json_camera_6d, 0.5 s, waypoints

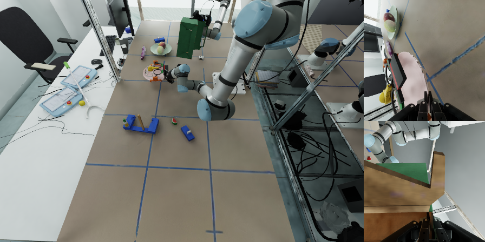R 76 -837 1297, -56 44 -70, 15 -78 -61, 4. L -147 -371 1366, -54 -3 84, 50 80 35, 6. Camera 996, 1 -56 -83
{"right": {"position": [0.076, -0.837, 1.297], "rotation": [0.813, 0.448, -0.373, 0.151, -0.780, -0.607], "gripper": 0.004}, "left": {"position": [-0.147, -0.371, 1.366], "rotation": [0.676, -0.604, 0.421, 0.496, 0.796, 0.346], "gripper": 0.006}}

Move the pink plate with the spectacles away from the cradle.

{"right": {"position": [0.076, -0.837, 1.297], "rotation": [0.812, 0.452, -0.369, 0.155, -0.777, -0.610], "gripper": 0.000}, "left": {"position": [-0.145, -0.394, 1.332], "rotation": [0.670, -0.607, 0.428, 0.498, 0.795, 0.347], "gripper": 0.000}}
